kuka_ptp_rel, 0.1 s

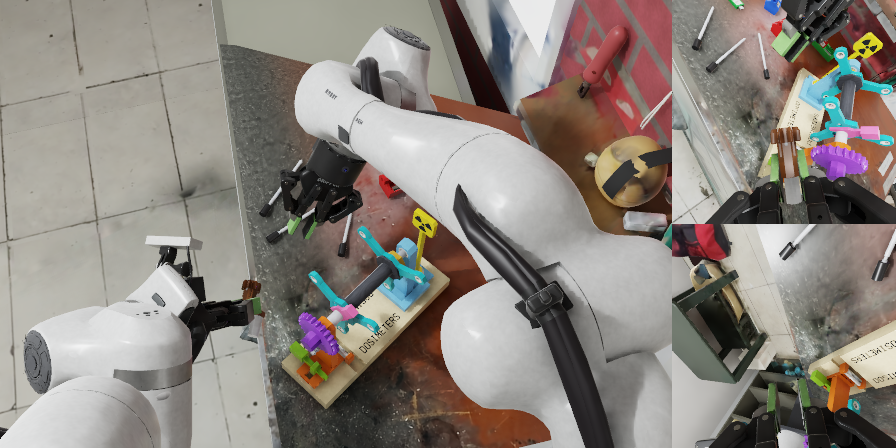R joints 8 29 -2 -96 34 111 3, 609 -38 179, -21 50 -84, -25 -86 -44, 22. L joints -21 -6 13 -148 -83 143 82, 488 67 197, 34 -67 -66, -42 -74 53, 17. Camera 2 62 1208, 50 -13 -86, -25 -97 0

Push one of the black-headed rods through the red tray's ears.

R: PTP_REL {A1 0.78, A2 1.08, A3 -0.93, A4 0.80, A5 -1.96, A6 1.26, A7 2.13}
R: GRIP(22.0)
L: PTP_REL {A1 -0.30, A2 -0.10, A3 -0.43, A4 -0.81, A5 0.75, A6 0.95, A7 1.83}
L: GRIP(0.3)
